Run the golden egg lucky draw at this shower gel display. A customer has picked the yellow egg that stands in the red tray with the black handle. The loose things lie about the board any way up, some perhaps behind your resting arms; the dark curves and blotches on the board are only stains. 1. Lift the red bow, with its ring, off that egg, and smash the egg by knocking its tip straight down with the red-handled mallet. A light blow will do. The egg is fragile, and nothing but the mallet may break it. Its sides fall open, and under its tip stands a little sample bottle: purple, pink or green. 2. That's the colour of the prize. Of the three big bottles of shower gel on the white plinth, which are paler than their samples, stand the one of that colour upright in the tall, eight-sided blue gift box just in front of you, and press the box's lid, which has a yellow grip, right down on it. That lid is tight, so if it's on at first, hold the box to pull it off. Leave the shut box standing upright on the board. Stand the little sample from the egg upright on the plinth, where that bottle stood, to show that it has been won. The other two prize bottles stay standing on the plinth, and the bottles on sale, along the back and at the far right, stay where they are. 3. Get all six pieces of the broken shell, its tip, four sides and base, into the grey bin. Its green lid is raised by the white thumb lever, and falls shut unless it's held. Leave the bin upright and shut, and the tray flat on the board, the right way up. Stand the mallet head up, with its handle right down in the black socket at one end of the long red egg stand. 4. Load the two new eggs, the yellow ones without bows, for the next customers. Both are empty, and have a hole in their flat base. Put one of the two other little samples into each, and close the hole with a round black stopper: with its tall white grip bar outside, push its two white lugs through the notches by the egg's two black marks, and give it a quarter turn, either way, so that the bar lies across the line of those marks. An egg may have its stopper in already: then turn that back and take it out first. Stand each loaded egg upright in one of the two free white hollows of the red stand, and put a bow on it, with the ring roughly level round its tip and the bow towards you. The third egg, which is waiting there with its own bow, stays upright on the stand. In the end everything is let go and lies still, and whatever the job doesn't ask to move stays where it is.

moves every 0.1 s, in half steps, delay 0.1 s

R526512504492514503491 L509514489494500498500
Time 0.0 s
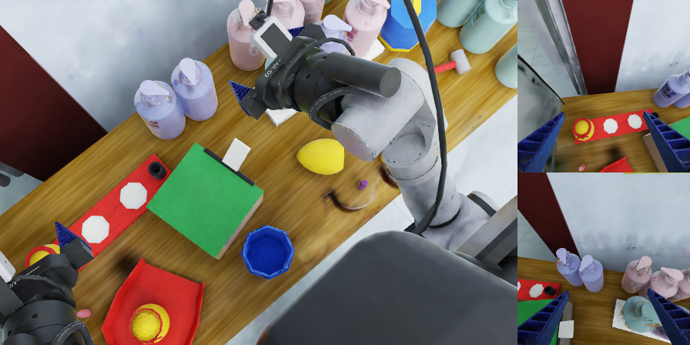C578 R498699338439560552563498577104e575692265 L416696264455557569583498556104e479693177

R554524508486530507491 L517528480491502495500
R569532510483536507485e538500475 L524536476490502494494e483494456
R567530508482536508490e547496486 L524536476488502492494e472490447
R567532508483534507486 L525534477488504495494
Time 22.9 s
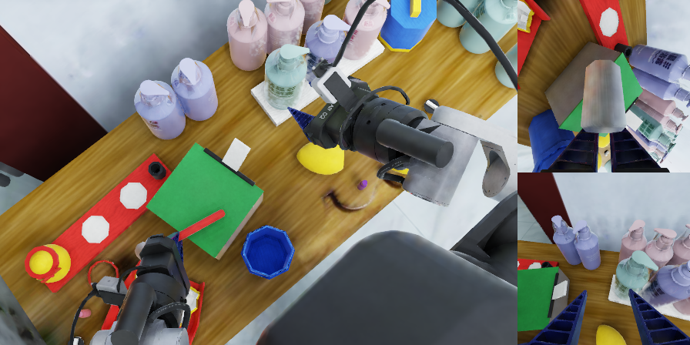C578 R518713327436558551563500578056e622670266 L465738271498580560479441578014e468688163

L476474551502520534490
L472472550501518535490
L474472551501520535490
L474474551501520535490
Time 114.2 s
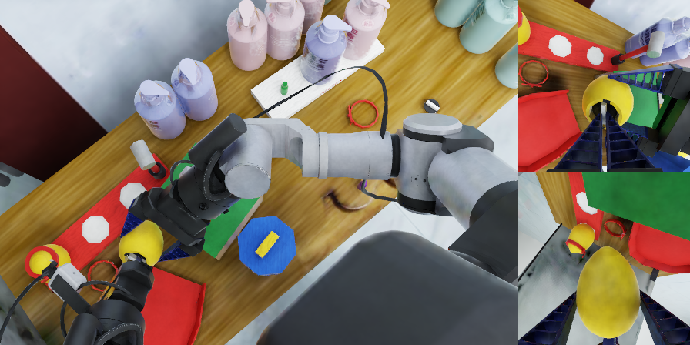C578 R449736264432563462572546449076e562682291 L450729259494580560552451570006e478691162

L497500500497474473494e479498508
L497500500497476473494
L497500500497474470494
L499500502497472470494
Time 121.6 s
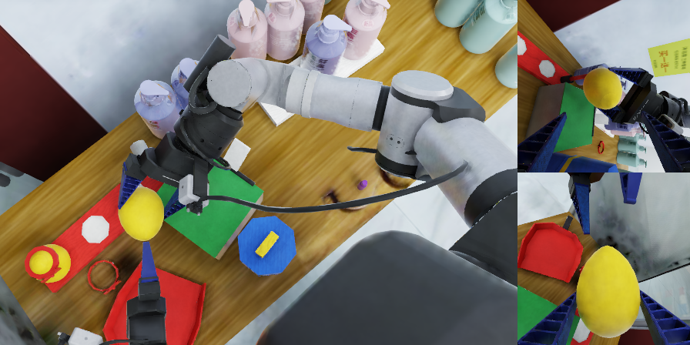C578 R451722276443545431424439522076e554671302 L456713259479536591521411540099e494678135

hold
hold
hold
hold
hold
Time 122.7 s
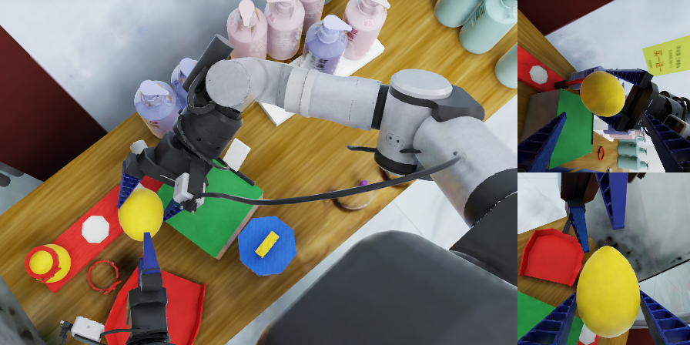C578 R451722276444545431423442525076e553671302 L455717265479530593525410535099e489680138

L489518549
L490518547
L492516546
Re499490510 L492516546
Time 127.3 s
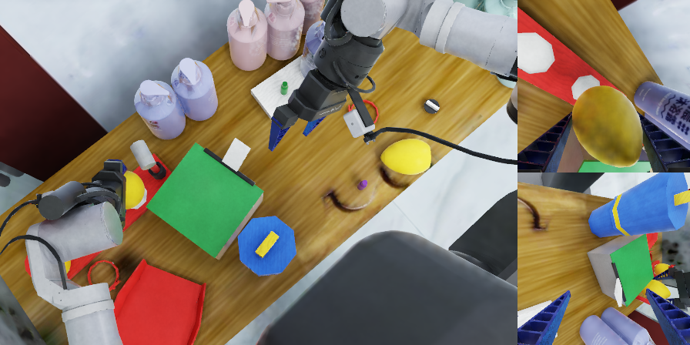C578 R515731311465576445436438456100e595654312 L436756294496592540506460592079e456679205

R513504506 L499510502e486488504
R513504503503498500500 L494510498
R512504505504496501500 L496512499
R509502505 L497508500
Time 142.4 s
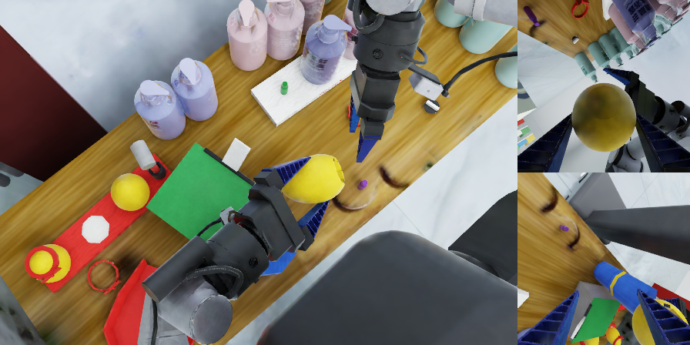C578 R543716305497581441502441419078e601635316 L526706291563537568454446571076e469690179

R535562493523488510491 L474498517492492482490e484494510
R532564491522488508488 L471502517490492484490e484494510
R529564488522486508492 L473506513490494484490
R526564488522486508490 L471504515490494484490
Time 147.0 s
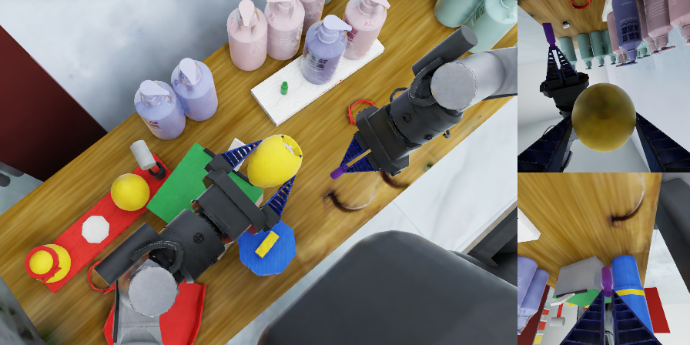C578 R540736301451583475548502412011e620631304 L509708299565527571431482570076e463688183

R497418519509486529490
R500418516510484528490
R501416514510482528490
R494418516506482527490
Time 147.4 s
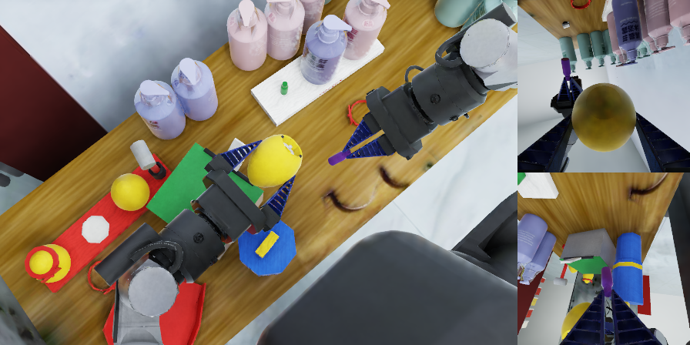C578 R539719304437573473556518419011e624624300 L509708299565527571431482570076e463688183

R488422519503482524490
R474424520496480523490
R466426521489480522490e485544517
R455428524483480520490e469562529
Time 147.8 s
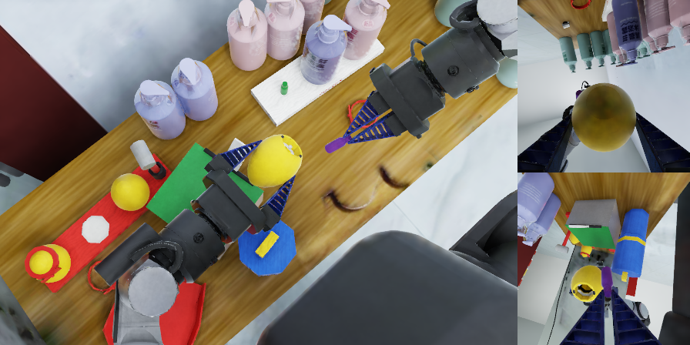C578 R536703306430561462564528428011e624625300 L509708299565527571431482570076e463688183

R450432523480478517490
R461460517488484511490
R478488507496494505490
R489500498499498502490
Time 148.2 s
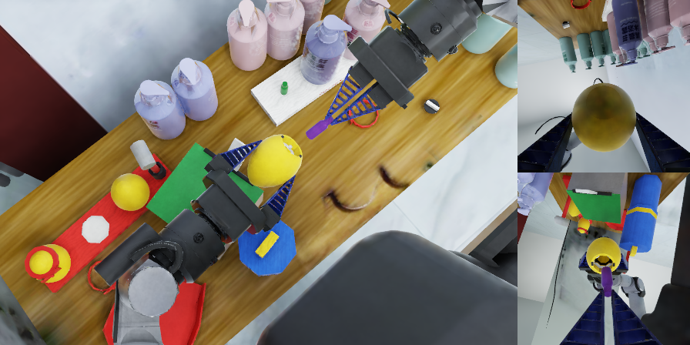C578 R527693309431549447569526433011e617635306 L509708299565527571431482570076e463688183

R490500496499498502490
R489500498496496502490
R489500498
R489500498
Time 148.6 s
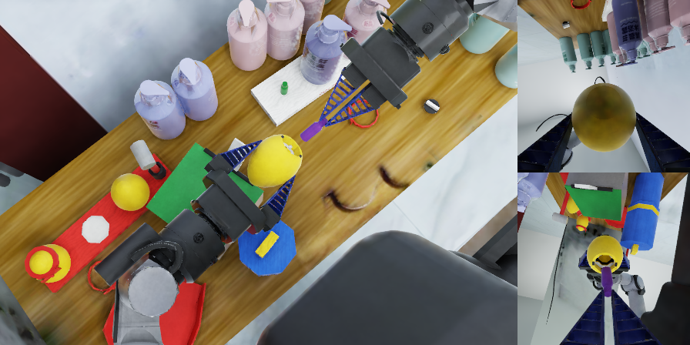C578 R525693309431547445570526434011e615638307 L509708299565527571431482570076e463688183

R496500499
hold
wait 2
R485512490497496500490
R470524479496492499490
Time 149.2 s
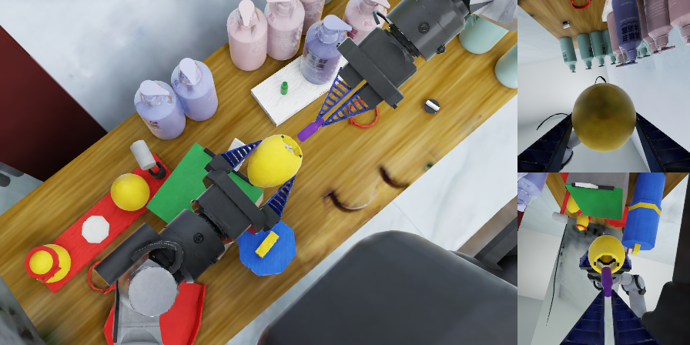C578 R524693308431547445571526434011e614639307 L509708299565527571431482570076e463688183

R466528475496496499490
R467528477
R469530475
R466528475
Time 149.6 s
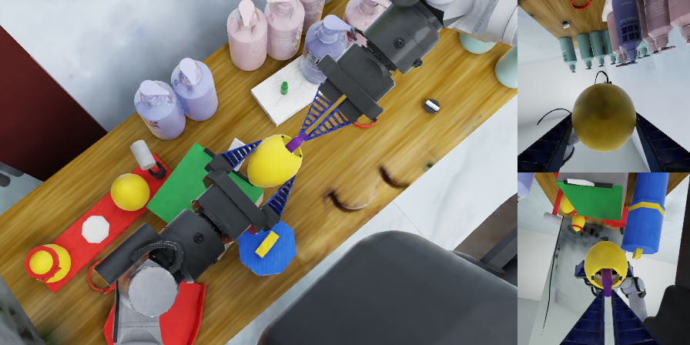C578 R517699304433546442572524435011e610645308 L509708299565527571431482570076e463688183

R479516484500498500514
R492504493500498500506
hold
hold
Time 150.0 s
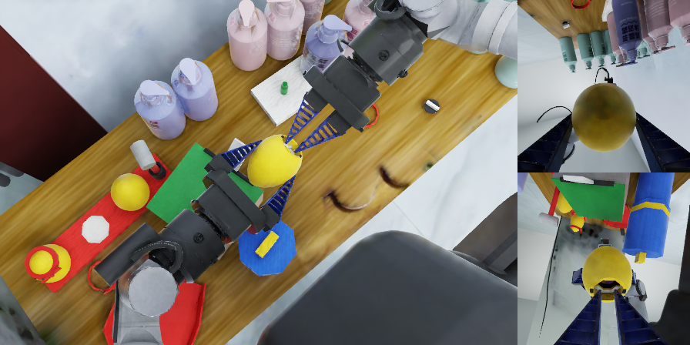C578 R514702301433546442573524436018e609648308 L509708299565527571431482570076e463688183

hold
hold
hold
R533472523500500500512
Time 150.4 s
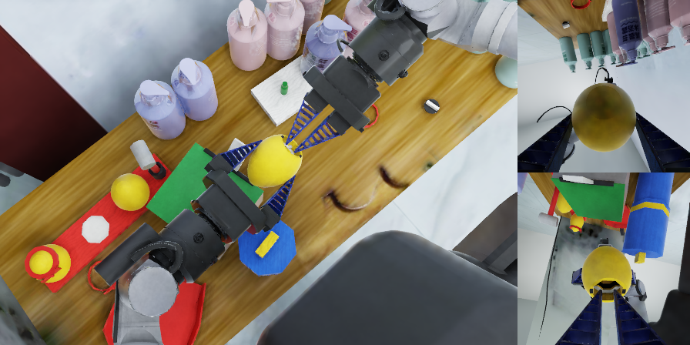C578 R514702301433546442573524436017e609647308 L509708299565527571431482570076e463688183

R563442547500500500512
R544458541503502500507
R512488513
hold
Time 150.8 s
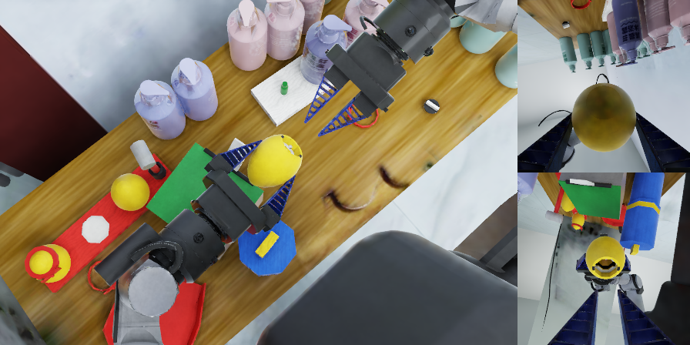C578 R522695307434547441573524436028e611642308 L509708299565527571431482570076e463688183

hold
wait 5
R503506503e501502498
R509520505510498501500e501504498
R520542510521492500500e504506495
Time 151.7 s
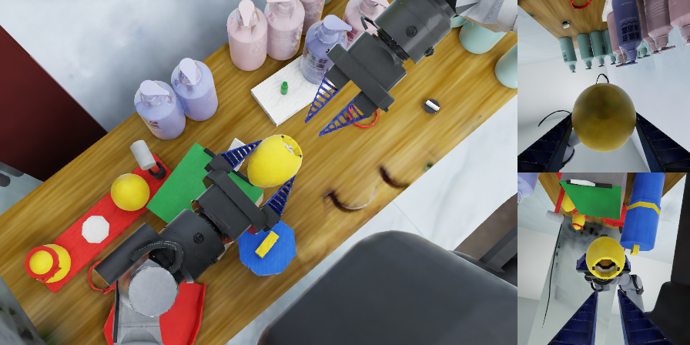C578 R522696307433547442573525437028e612642308 L510708299565527571431482570076e463688183

R529562515530488499500e502510494
R538578523538484499500e504512493
R550590531544480499500e505514491
R562596536549474498500e506516490
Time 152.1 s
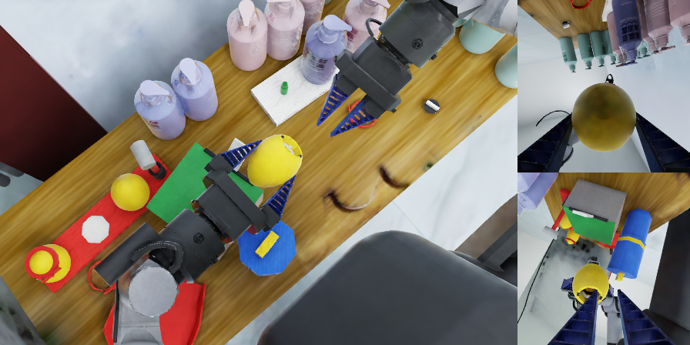C578 R529709311440561449579539453028e613644307 L510708299565527571431482570076e463688183

R572602542552470495500e509516487
R582602546553466494500e508518485
R591600551553460491500e508518485
R601596554550456488500e508518485
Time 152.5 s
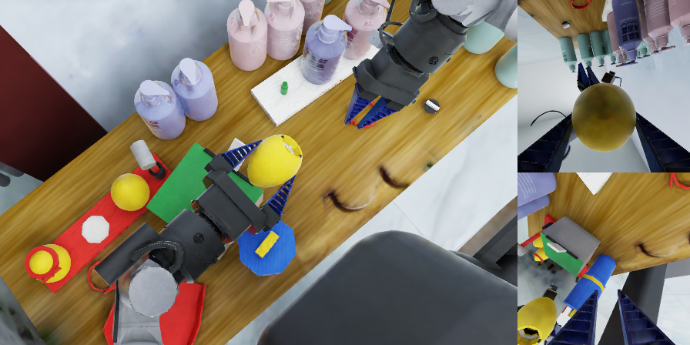C578 R545730320453581464588548493028e614647304 L510708299565527571431482570076e463688183

R606586555547452486500e508518485
R611578555544452483500e509516484
R608566552540450482500e509516484
R608554550534452479500e508516485
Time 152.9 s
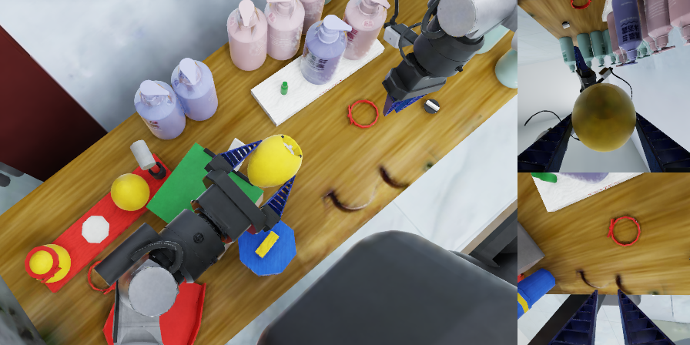C578 R568747332473595481586532540028e616650301 L510708299565527571431482570076e463688183

R601544546527454478500e505514486
R592534541521458479500e505512488
R579526535519464482500e506510487
R565518525513470485500e506508487
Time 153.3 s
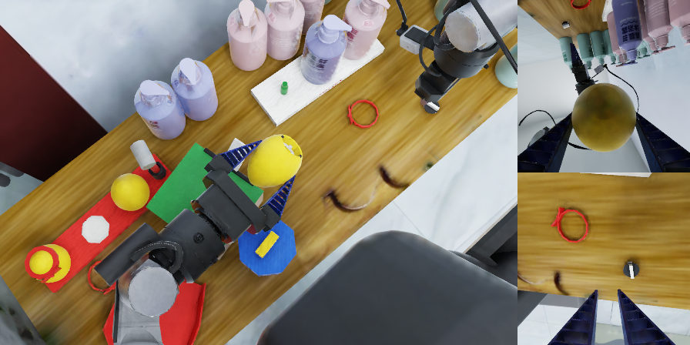C578 R588756342492600495569509572028e617652299 L510708299565527571431482570076e463688183

R549512517508478488500e505506491
R529508509504488493500e501504496
R511504502e500502497
R503504500
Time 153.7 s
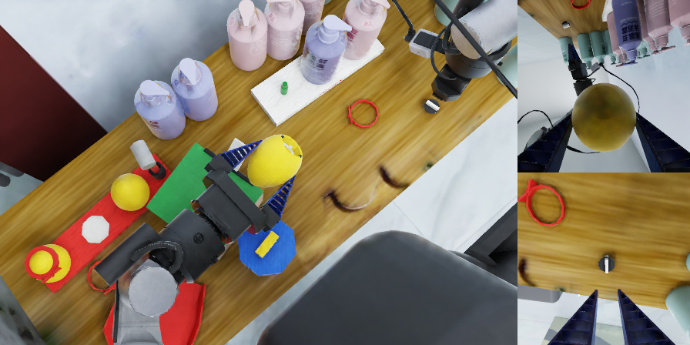C578 R596757345500600500559500581028e618653297 L510708299565527571431482570076e463688183

hold
hold
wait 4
R500522497
R501544496501502498500
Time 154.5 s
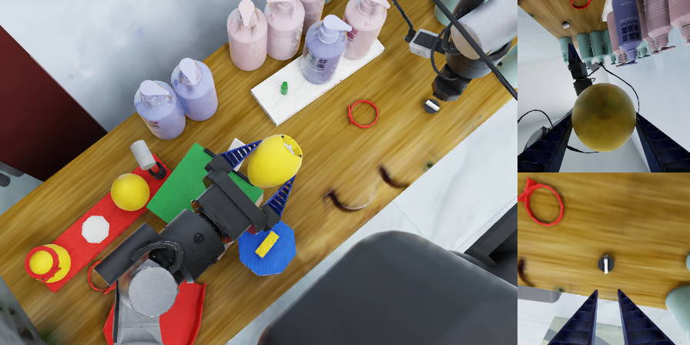C578 R597758345500600500559500581028e617654297 L510708299565527571431482570076e463688183

R500556494501502498493
R500554497500502500493
R501548498500500500494
R503544500
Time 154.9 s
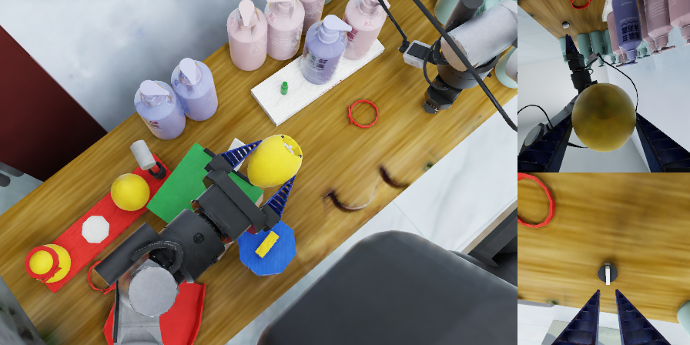C578 R597769345500600500559500581022e613660297 L510708299565527571431482570076e463688183

R500540500
R500538500
R502522501500502500480
R502506501500502500480
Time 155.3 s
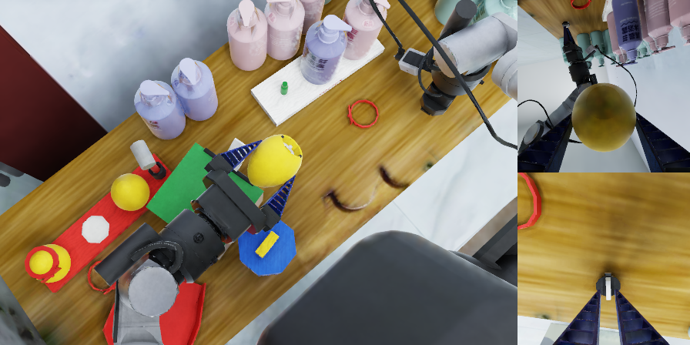C578 R597776345500600500559499581021e608665297 L510708299565527571431482570076e463688183

R500500503500500500492
hold
hold
hold
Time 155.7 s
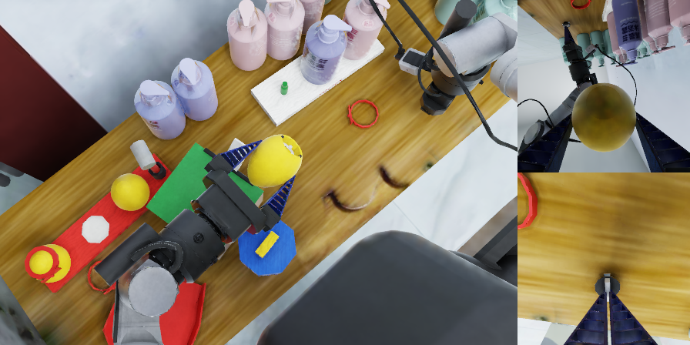C578 R597777345501600500559499581005e608665297 L510708299565527571431482570076e463688183

R498464499
R498428499
R500408506
R499410502
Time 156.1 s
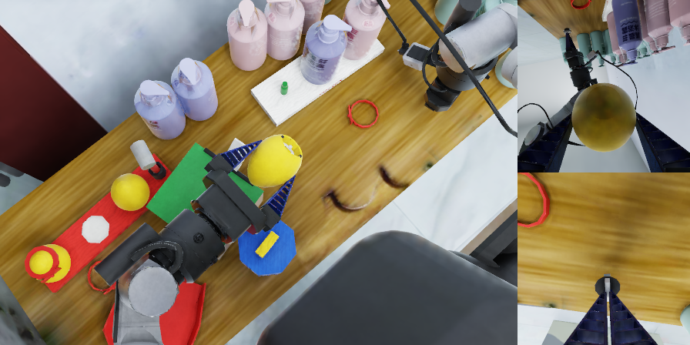C578 R597768344501600500560500580005e613660297 L510708299565527571431482570076e463688183

R499446502
R499482502
hold
hold
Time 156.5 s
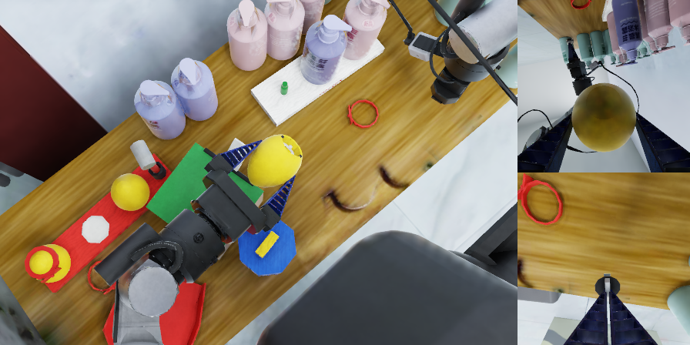C578 R597759345501600500559500581005e618654297 L510708299565527571431482570076e463688183

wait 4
R489496501500502503496e500498500
R460488497498504511496e500496503
R421474490494506522496e499494504
R385456482491510529496e498492509
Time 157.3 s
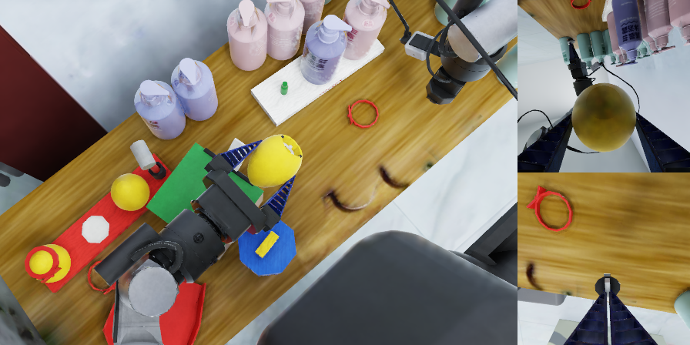C578 R591757343495600498561505579005e618653297 L510708299565527571431482570076e463688183

R358436474487510536496e496488510
R342416462481508542496e497486513
R337398450477506544496e497486513
R340382440476502543496e497486513
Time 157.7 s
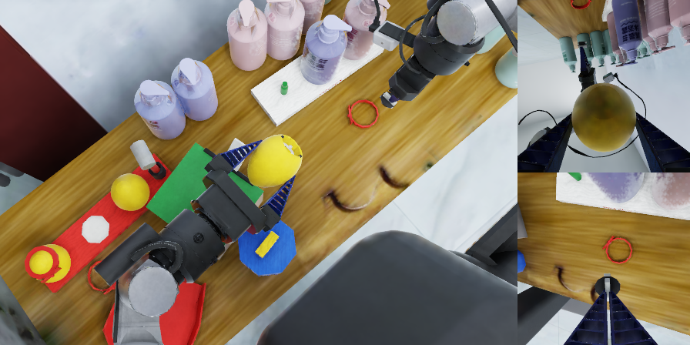C578 R561743336467594487563531571006e617651299 L510708299565527571431482570076e463688183

R352370429474498541496e497484513
R373364420471494539496e498484511
R397368417472492534496e496486510
R420378422475490529496e498488509
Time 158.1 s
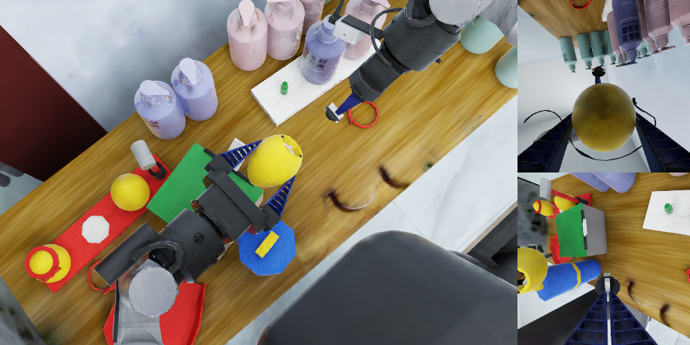C578 R533716320443576469548562562006e617648301 L510708299565527571431482570076e463688183

R442396430479490521496e496490507
R461420447484492515496e498492506
R478452467492494509496e499494504
R492482488e499498502
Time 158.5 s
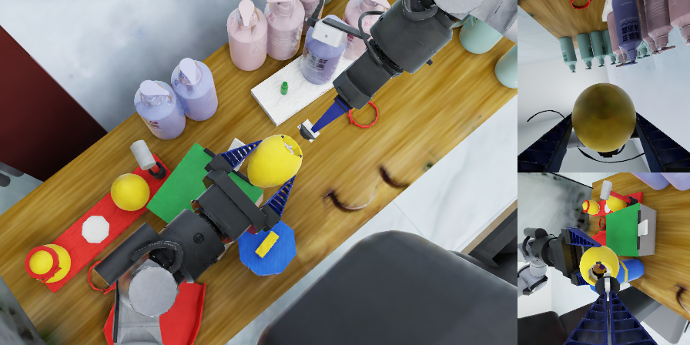C578 R522697307435561455535576554006e616646303 L510708299565527571431482570076e463688183

R498496499
hold
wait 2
R484514491499498502496
R469528481497496500496
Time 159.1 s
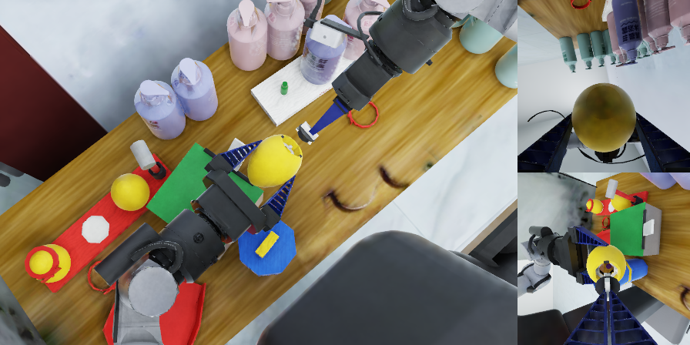C578 R521696306435561454534577554006e616646303 L510708299565527571431482570076e463688183

R469528478
R475522483
R479520484
R479518484
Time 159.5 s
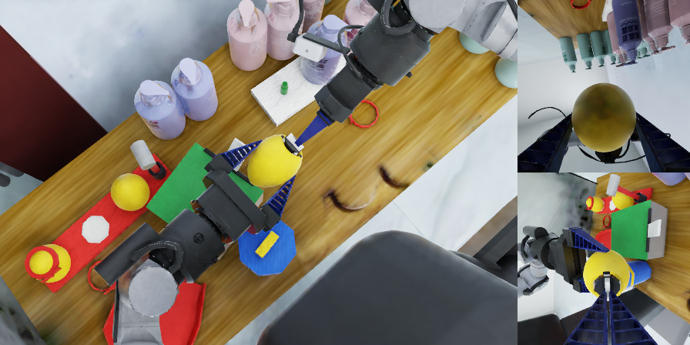C578 R516701302436560453533577554006e612650304 L509708299565527571431482570076e463688183

R487510491
R495504496
R498504499472528478496
R498502499443554458496
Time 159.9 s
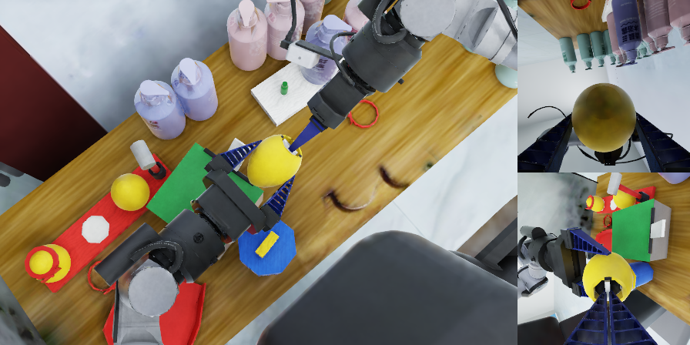C578 R514703301436560453538579549006e611652304 L509708299565527571431482570076e463688183

R499502502433562452496
R499502502433562452496
R499504502434564450496
R502504501433564449496
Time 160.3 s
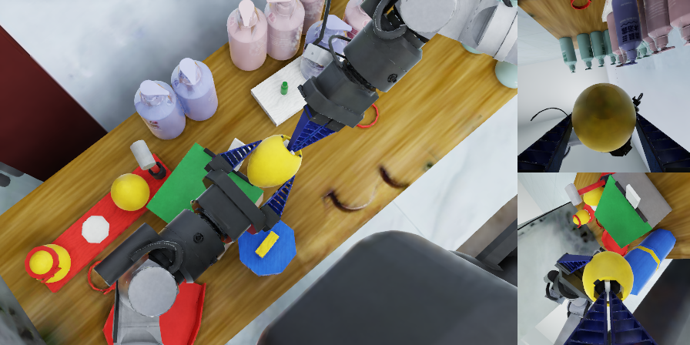C578 R513702300436560453573567486006e612648305 L509708299565527571431482570076e463688183

R502504501434562450496
R502504501434562450496
R503506500463536473514
R503506500491508492506
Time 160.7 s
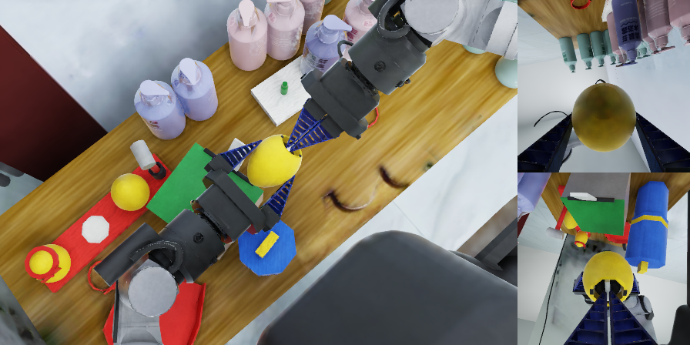C578 R513702301435560453570522432006e614643306 L509708299565527571431482570076e463688183

R501504498
hold
R502504501
hold
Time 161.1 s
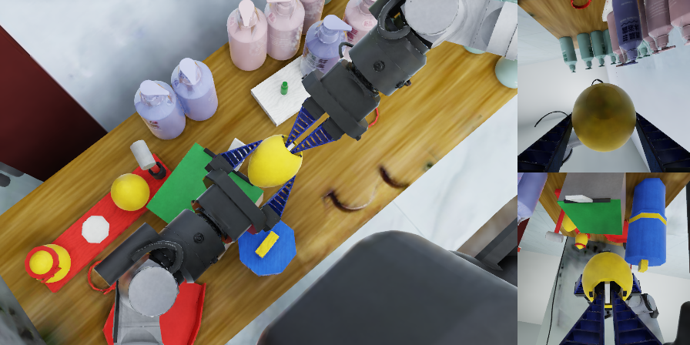C578 R513703301436560453569519430012e614642306 L510708299565527571431482570076e463688183

hold
R531476522
R561448543
R542462537
R512490513
hold
